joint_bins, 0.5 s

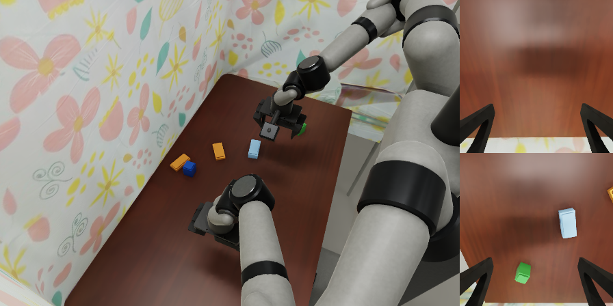R joints -53 73 -74 -142 -8 59 -58, 302 -180 165, -1 -1 -100, 100 0 -1, 89. L joints -55 73 -75 -141 -6 59 -58, 302 189 170, -1 1 -100, -100 -2 1, 89. Camera 155 460 930, 25 -53 -81, -91 -43 0

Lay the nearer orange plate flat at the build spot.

130 99 131 173 101 79 109 225 128 128 128 128 128 128 128 253
